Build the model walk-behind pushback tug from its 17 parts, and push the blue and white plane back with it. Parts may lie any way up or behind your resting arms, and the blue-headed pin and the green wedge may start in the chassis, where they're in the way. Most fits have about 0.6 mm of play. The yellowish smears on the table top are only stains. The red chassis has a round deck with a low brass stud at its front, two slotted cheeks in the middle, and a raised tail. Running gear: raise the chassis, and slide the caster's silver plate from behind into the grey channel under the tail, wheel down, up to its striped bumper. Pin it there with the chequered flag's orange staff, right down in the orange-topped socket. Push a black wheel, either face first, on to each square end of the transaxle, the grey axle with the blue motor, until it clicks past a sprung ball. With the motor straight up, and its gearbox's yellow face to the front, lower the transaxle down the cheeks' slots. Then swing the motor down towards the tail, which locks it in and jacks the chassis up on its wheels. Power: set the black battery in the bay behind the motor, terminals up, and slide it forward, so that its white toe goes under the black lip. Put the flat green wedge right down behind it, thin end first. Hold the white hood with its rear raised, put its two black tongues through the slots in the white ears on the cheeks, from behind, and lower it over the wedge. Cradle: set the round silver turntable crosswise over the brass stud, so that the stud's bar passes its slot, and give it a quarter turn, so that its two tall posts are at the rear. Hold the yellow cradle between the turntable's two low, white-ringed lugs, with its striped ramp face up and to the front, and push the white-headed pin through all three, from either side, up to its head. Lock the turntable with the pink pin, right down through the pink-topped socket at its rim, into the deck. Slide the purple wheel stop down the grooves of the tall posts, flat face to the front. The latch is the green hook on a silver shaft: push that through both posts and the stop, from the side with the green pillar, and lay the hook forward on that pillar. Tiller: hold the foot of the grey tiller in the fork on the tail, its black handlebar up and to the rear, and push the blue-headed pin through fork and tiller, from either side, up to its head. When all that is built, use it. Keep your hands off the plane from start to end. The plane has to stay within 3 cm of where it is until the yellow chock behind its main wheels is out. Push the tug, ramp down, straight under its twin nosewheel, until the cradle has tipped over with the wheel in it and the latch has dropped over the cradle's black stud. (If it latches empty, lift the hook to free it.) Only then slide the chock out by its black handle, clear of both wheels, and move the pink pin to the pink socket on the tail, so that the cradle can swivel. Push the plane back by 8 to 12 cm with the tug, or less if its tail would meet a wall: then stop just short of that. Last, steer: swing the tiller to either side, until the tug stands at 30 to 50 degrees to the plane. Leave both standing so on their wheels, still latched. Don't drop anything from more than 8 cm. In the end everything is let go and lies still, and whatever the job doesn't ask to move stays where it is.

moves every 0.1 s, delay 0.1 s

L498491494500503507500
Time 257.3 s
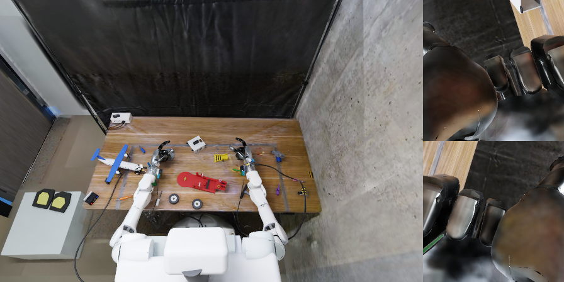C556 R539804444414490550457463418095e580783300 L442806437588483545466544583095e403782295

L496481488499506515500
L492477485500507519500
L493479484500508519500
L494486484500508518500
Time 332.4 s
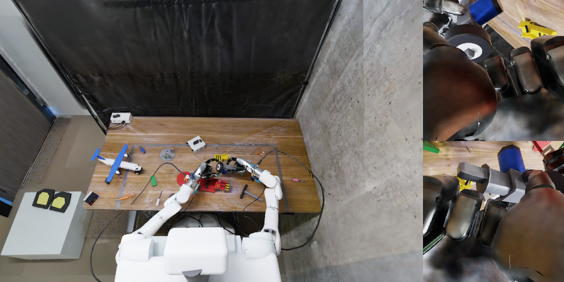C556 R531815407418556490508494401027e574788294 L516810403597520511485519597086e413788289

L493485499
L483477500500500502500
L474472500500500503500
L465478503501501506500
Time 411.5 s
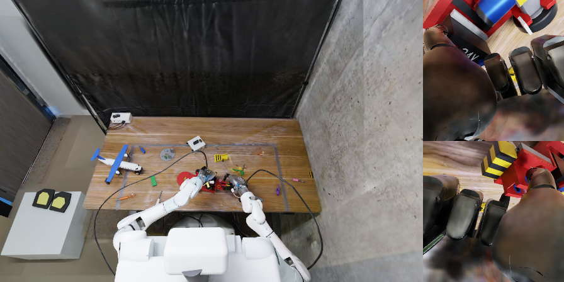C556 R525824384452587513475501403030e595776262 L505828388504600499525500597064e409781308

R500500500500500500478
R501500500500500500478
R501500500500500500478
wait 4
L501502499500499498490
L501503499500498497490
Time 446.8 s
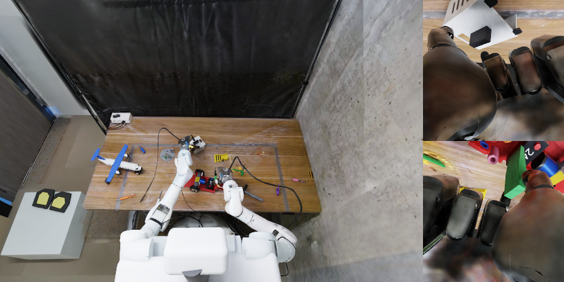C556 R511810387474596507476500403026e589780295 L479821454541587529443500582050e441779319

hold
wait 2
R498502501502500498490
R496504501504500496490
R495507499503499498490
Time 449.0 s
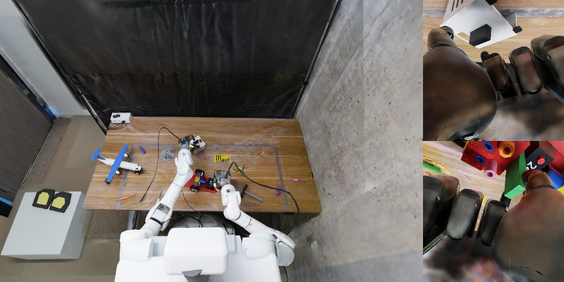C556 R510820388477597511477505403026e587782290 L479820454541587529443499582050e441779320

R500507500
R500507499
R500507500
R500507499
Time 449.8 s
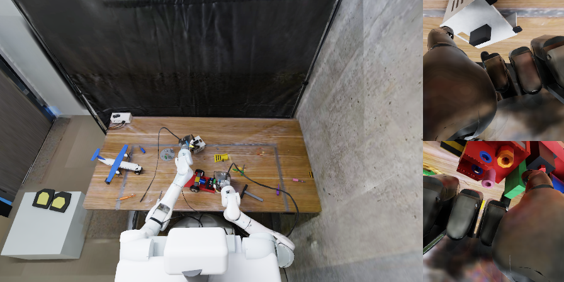C556 R510824388477597510477505403026e587783288 L479820454541587529443499582050e441779320

hold
R501501500
R501503500499500499490
R501504500
R500504500
R499503500
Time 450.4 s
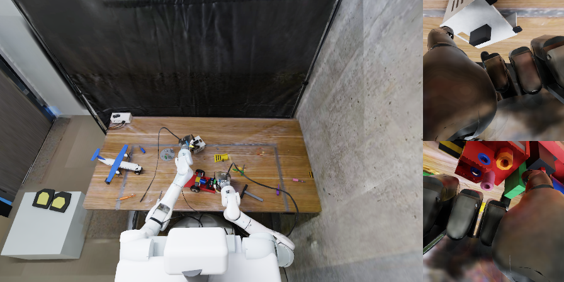C556 R510825388478597510476504403026e587783288 L479820454541587529443499582050e441779320

R499504500
R499503499
hold
hold
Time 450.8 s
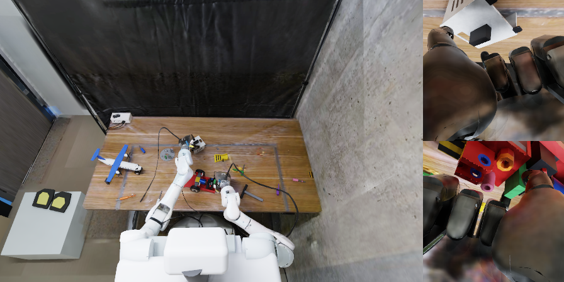C556 R510826388478597510477505403026e587783288 L479820454541587529443499582050e441779320

hold
hold
R500501499500500500529 L500500500500500500474
R500501499500500500529 L500500500500500500474
R500501499500500500522 L500500500500500500490
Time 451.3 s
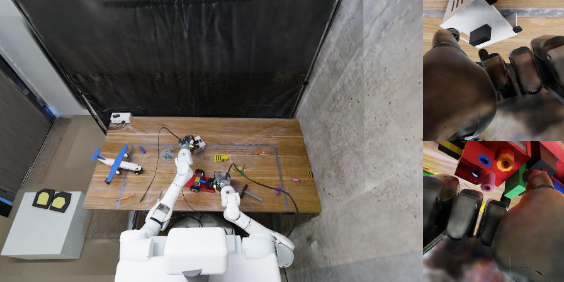C556 R510826388478597510477504403036e587783288 L479820454541587529443499582031e441779320

hold
hold
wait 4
L496505510
L494509518499499499500
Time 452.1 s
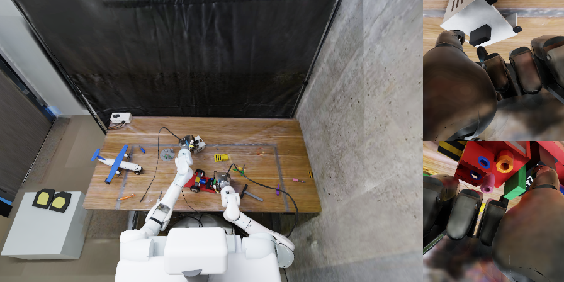C556 R510826388478597510477505403049e587783288 L479820455541587529443499582024e441778320

L492509520
L495504513
L500505508
L503509506
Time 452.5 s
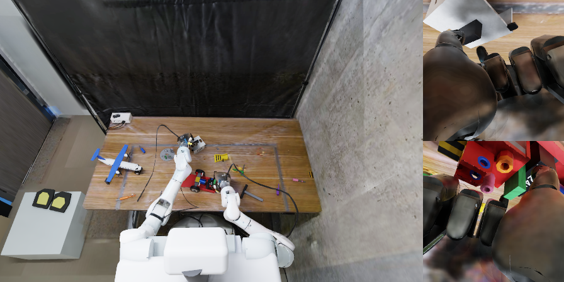C556 R510826388478597510477505403049e587783288 L476823461541587529442500581024e442775325

L504510505
L503506504
L503505503
L504505502
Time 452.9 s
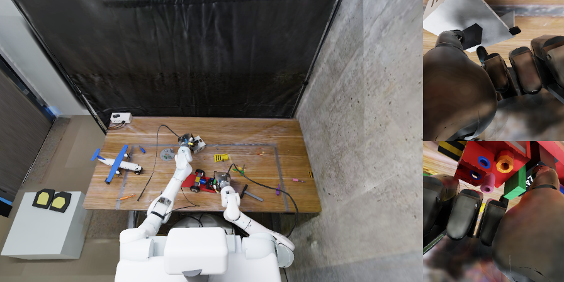C556 R510826388478597510477505403049e587783288 L477827462541587529442500581024e443773327

L504507502
L505507502
L504505502
L503502501
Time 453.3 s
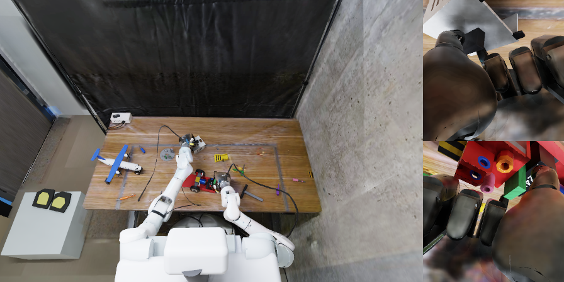C556 R510826388478597510477505403049e587783288 L478829463541587528442500581024e445772328

hold
hold
hold
L501500500500500500474
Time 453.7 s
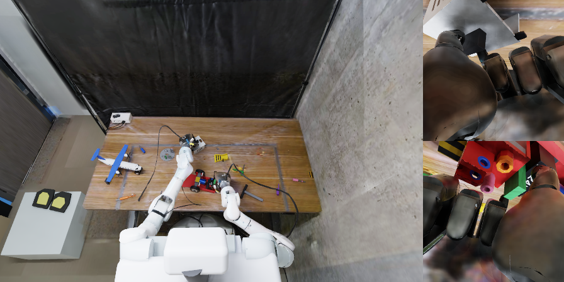C556 R510826388478597510477505403049e587783288 L479829463541587528442500582024e445771328

L500500500500500500474
L500500499500500500491
L500501499500500500492
L500501500500500500492
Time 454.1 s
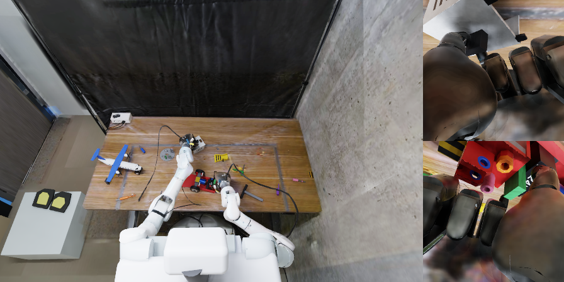C556 R510826388478597510477505403049e587783288 L479829463541587529442500582011e445771328

hold
hold
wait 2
R500497500 L500485499
R501494499 L500470499
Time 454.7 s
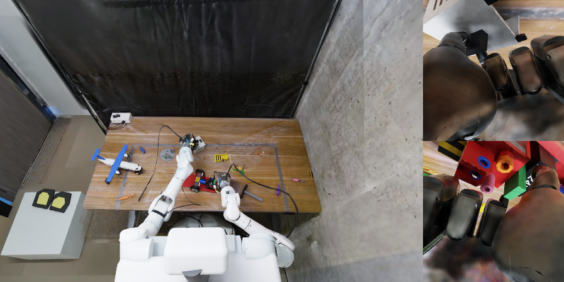C556 R510826388478597510476505403049e587783288 L479829463541587528442501581011e445771328

R500494500 L501472501
R501492501 L504473495502503499492
R502490500 L505473486501505499492
R502488501 L504468485501505499492
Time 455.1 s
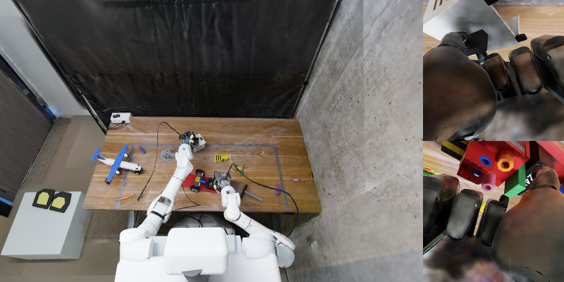C556 R511824387478597509477504403049e587782288 L480819461543586527444502583011e443773326

R503485501 L508470480501506498492
R504481500 L509472476502508497492
R505479501 L509474473502509497492
R503485501 L506484482501505499492
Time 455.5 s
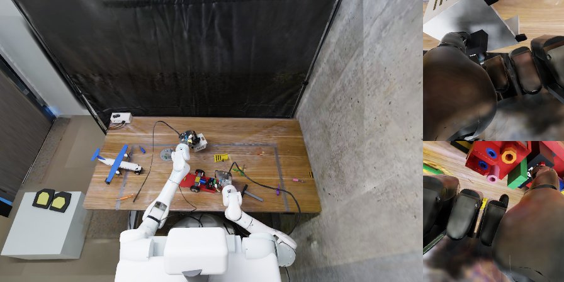C556 R512819386478597509477504403049e589781289 L483807453548585524452503588011e437778321

R512486500500500501500 L506486481501506498492
R520485496 L510485473501508497492
R528482496499501500500 L510482469501510497492
R518488496 L506488479501506498492e485505491
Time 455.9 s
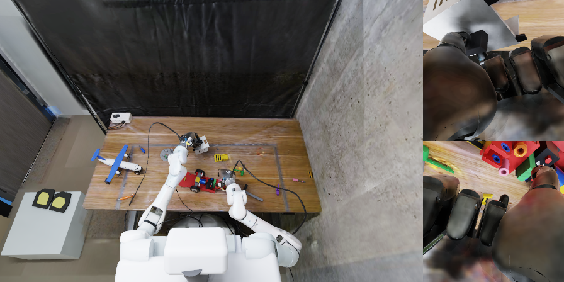C556 R517813385477597509476503403049e594778289 L487801444553583519462504592011e432781316

R519489496499500500500 L505490479501506498492
R523489494498500501500 L509491472501509498492
R531485495 L513489466501511497492
R521490496 L506493478501507498492
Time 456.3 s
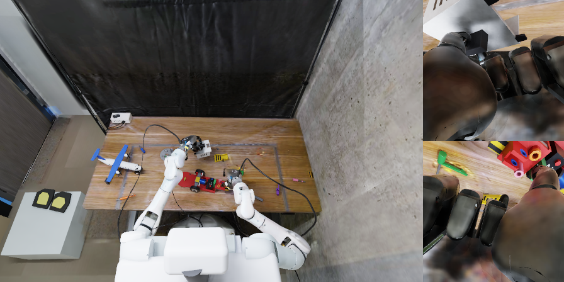C556 R525809384476597506476501403049e600773286 L491797434558580513472504596011e427784311

R508505498 L506496477501507498492
R498517499 L509496470501509497492
R496523499498500501500 L512497464501511497492
R497516499 L506499477501507498492
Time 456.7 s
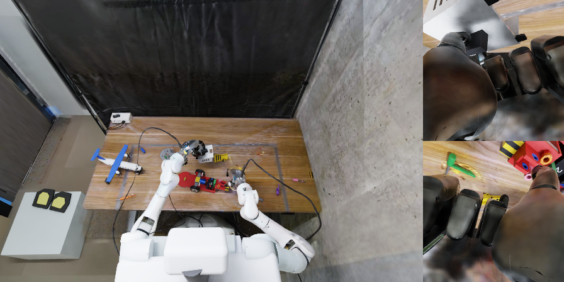C556 R529810384476597507476501403049e602771282 L496795423563578507485504599011e423786305

R498507499 L506502477501507498492
L509503471501509497492
L511505465500510497492
L506504477500506498492
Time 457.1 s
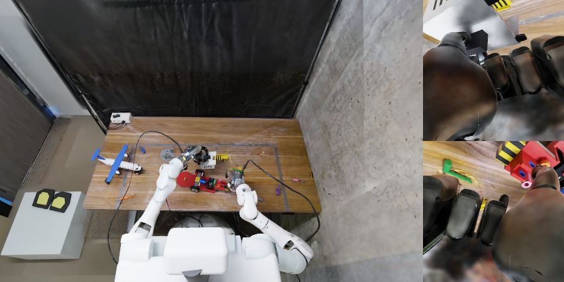C556 R528813383476597506476500403049e601772281 L500795412566575499497504600011e420787299

L506507478501507498492
L509510472501509497492
L510515467500510497492
L506511478500506498492
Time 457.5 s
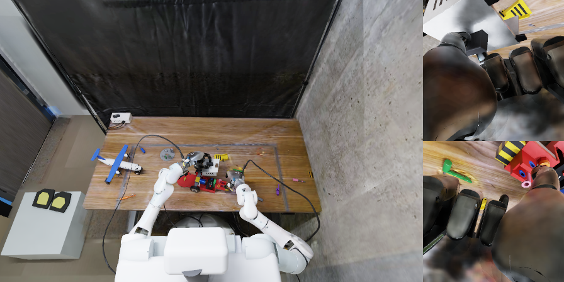C556 R528813383476597506476500403049e601772282 L504798402569572492509502600011e417788294

L505515481500506498492
L507520477501507498492e489499489
L508526474500507498492
L504528479500506499492
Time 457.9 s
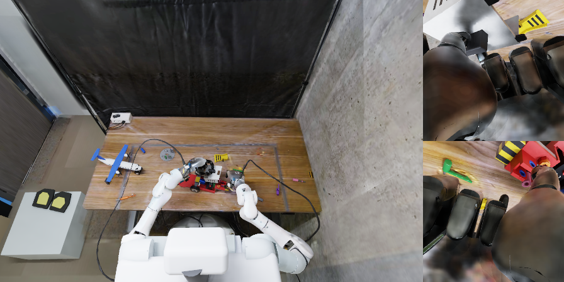C556 R528813383476597506476500403049e601772282 L507803394570570487518501598011e414789289

L501526486500504499492
L498523492499503500492
L499517493
L498512497
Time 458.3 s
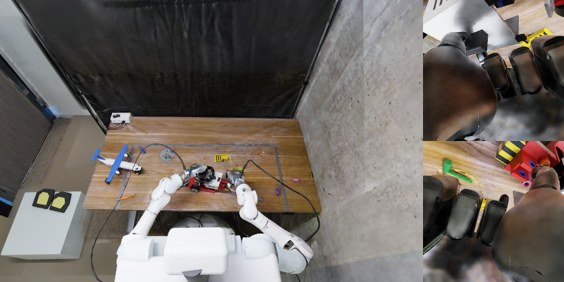C556 R528813383476597506476500403049e601772282 L507812389570569482523501597011e412788287

L497510499
L497510500
L497508500
L498507500
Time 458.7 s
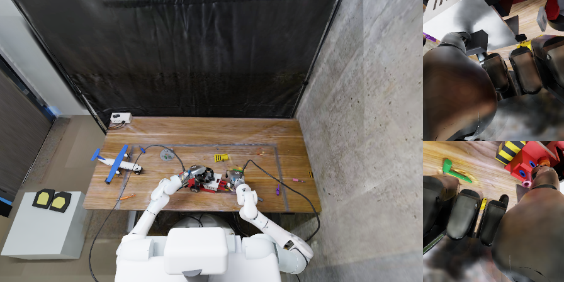C556 R528813383476597506476500403049e601772282 L506816389570569482523501597011e412788286

L498506500
L497507500
L498504500
hold
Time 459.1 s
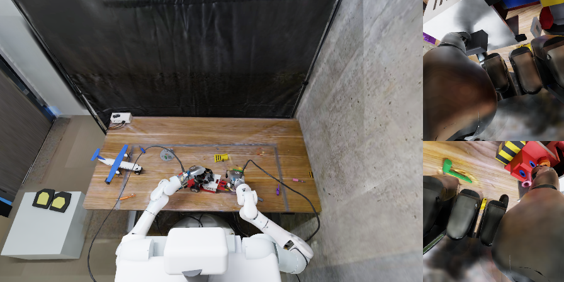C556 R528813383476597506476500403049e601772282 L505819389570569482523501597011e411788287

hold
hold
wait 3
R498508501500500500485
R496515501500500500485
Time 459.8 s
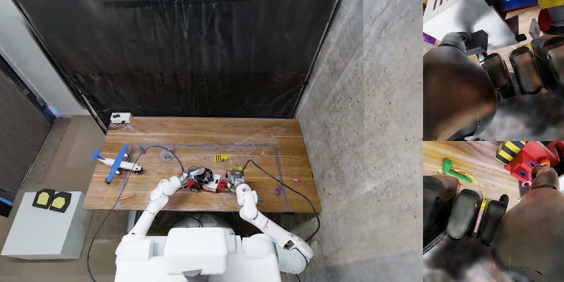C556 R528814384476597506476500403046e601772281 L505819389570569482524501597011e411788287

R496516500500500500494
R497513500
R497512499
R497510499
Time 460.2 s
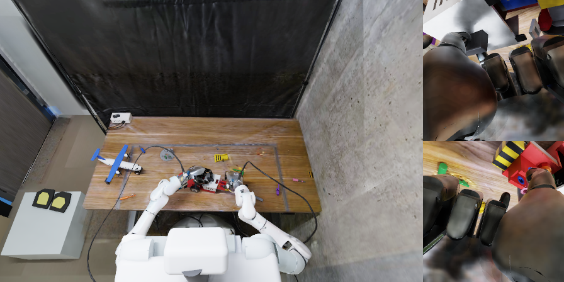C556 R527819384476597507476500403035e600774281 L505819389570569482524501597011e411788287

R498507499
R499506500
R499507500
R498508499
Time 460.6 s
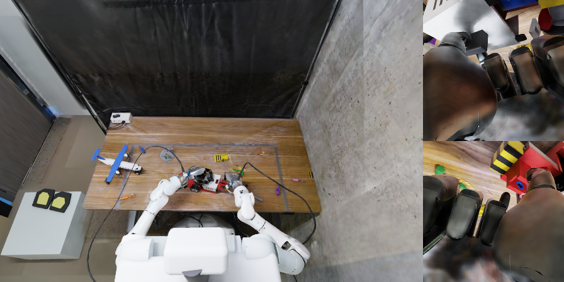C556 R526821384476597507476501403035e599775280 L505819389570569482524501597011e411788287

R498507499
R498504499
R499502499
hold
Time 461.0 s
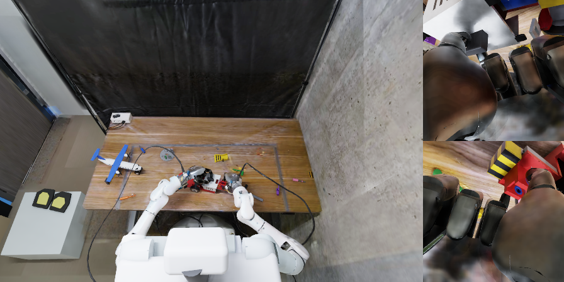C556 R525823384476597506476500403035e598775280 L505819389570569482524501597011e411788287

hold
R500501500500500500464
R500501500500500500464
R500500500500500500479
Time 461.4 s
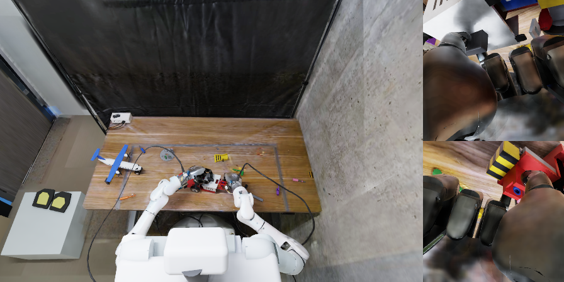C556 R525824384476597506476500403024e598775280 L505819389570569482524501597011e411788286

R500500499500500500479
R500500499500500500479
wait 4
L500500500501497500492
L499501500501494500492
L499503498500492500492
L498503499500491501492
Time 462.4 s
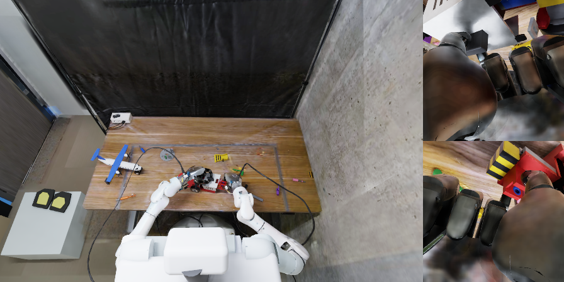C556 R525824384476597507476500403024e598775280 L505819389571570487519500598011e412789284

L497502499500494500492
L497502499
L495502501
L495502501
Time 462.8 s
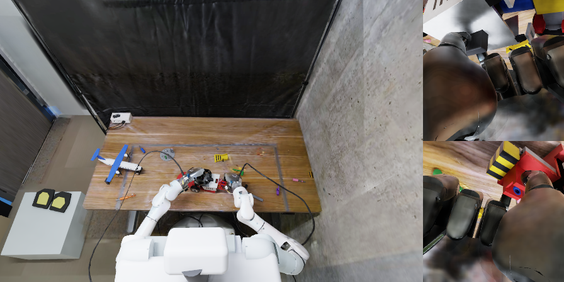C556 R525824384476597507476500403024e598775280 L504819389571570491513499599011e413789280

L495503501
L495504501
L495504501
L494503501
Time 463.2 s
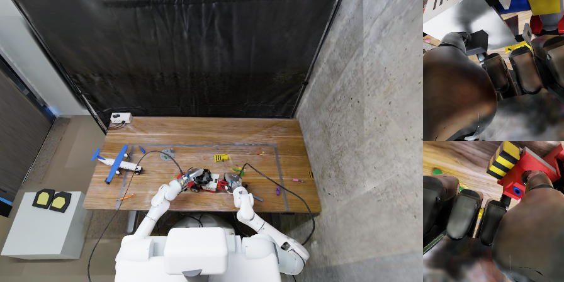C556 R525824384476597507476500403024e598775280 L503820389571569491513499599011e412789280

L495503502
L495503502
L495503502
L496502502
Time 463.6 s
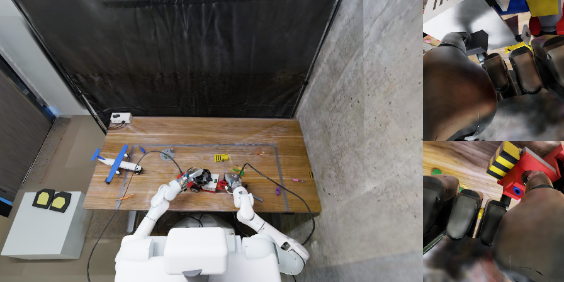C556 R525824384476597506476500403024e598775280 L503820389571569491513499599011e412789280

L497502501
L498501501
L498501501
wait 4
L499502501500499503492
L498503501500498505492
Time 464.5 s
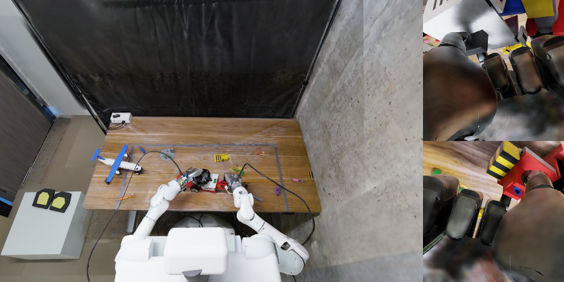C556 R525824384476597506476500403024e598775280 L502821389571570492512500599011e412789279

L500502500501498505492
L502501499501499505492
L502501499501500505492
L500500500500500500492
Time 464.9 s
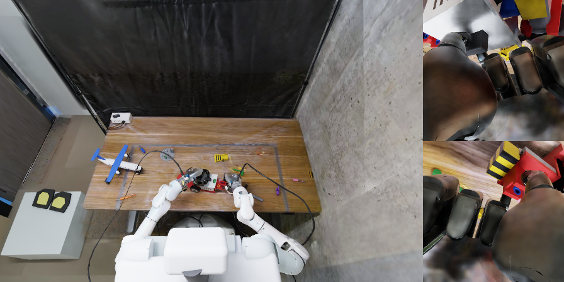C556 R525824384476597506476500403024e598775280 L501822390565575494510500600011e412789279

L500500500500500500492
hold
hold
L500499500500500498492
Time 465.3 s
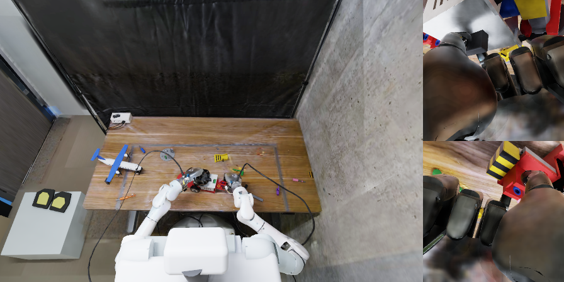C556 R525824384476597506476500403024e598775280 L501822390565576494510499599011e412789279

L500498500499500497492
L500498500499500496492
L501497500499500495492
L501498499500500497492
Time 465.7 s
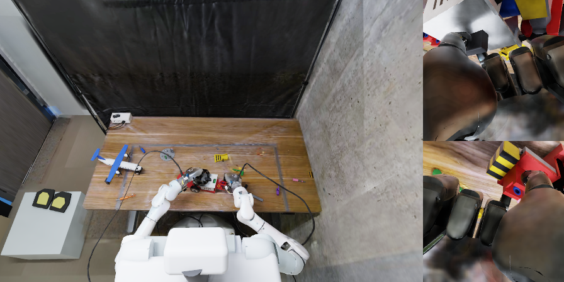C556 R525824384476597506476500403024e598775280 L501821390568573493510500600011e412789279

hold
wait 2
L501499500
hold
hold
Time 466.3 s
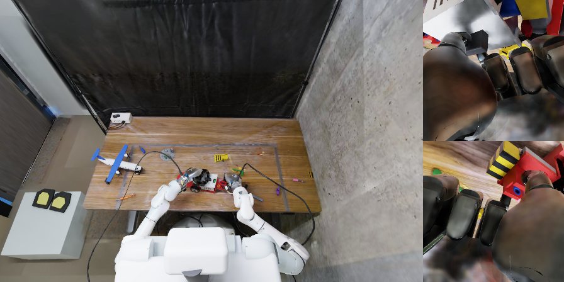C556 R525824384476597506476500403024e598775280 L501821390569572493510500600011e412789278

hold
L502500499
L503500499500499501492
L503501499501499503492
L503501499501500504492
L502502499501500504492
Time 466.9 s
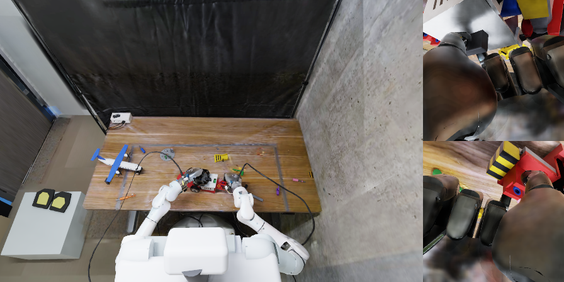C556 R525824384476597506476500403024e598775280 L501821390567574495509499600011e412789278

L502501499501500504492
L503502498501501505492
L503502499501501505492
L502502499501501505492
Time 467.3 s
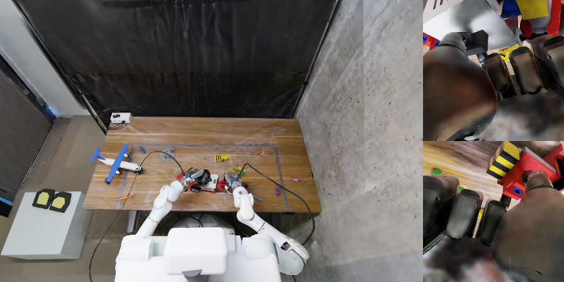C556 R525824384476597506476500403024e598775280 L502822390563578496509499600011e413790279

L502502499501501506492
L501503499502501507492
L501503499502501507492
L501503499501501507492
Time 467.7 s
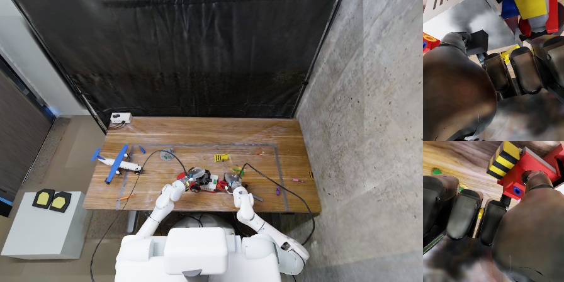C556 R525824384476597506476500403024e598775280 L502823390556583497510497599011e413790280

L501503499501501506492
L501502499501501504492
hold
hold
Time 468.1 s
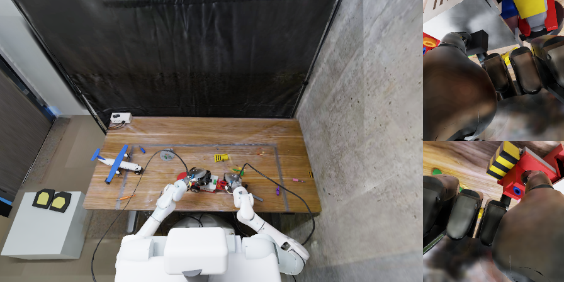C556 R525824384476597506476500403024e598775280 L502824389550586497511497599011e413789281

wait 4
R500500500500500500529 L499501499500500500529
R500500500500500500529 L499501499500500500529
R500500500500500500522 L500501500500500500521
hold
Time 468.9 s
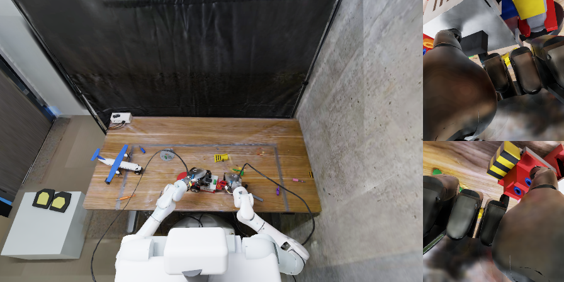C556 R525824384476597506476500403046e598775280 L502824389549587497511497599033e413789281

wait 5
R501498500 L498497500
R501495500 L497494500
R502490500 L493488501
R502486500 L490485501
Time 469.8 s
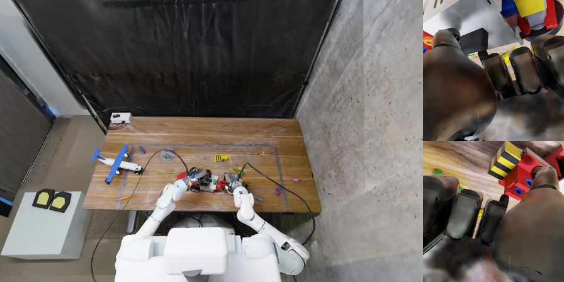C556 R526823384476597506476500403047e598775280 L502823389550587497512497599035e412789281

R504479501 L479480501500499502500
R505474500 L470478499500498504500
R513474501 L463486497500497507500
R519477501 L462497494499496508500
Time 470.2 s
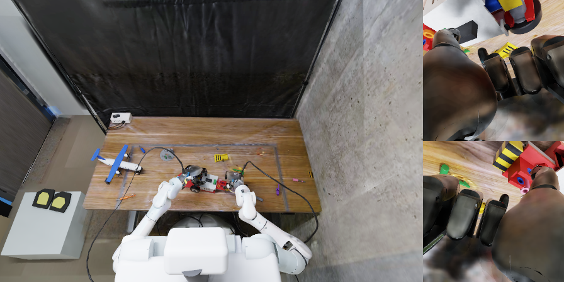C556 R528816383475597506476499403047e601772280 L494816388546589497511498599035e408788280

R524480500 L461504492499496509500
R516488500 L475503495500498506500
R518490500 L475503494499498506500
R523488498 L468504492499497508500
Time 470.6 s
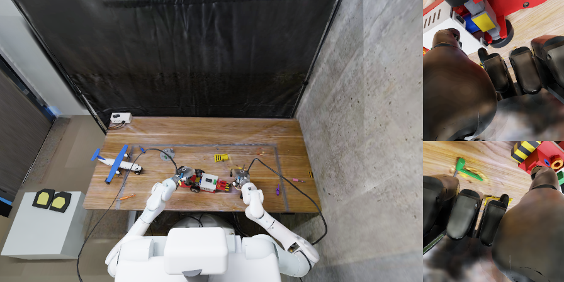C556 R535809384475597506476500403047e605767278 L482817386537593498507500600035e402785277

R531484500 L461504492499496510500
R521490499 L475502494499497506500
R509497499 L476502495500498506500
L469504493500497508500
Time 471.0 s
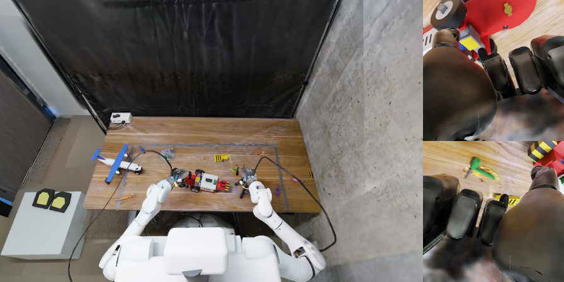C556 R543805384476597506476500403047e608764273 L471818383528596498503501600035e398783273

L461505491499496510500
L475503493499498506500e486490495
L475502494499498506500e486489496
L468503493499497508500
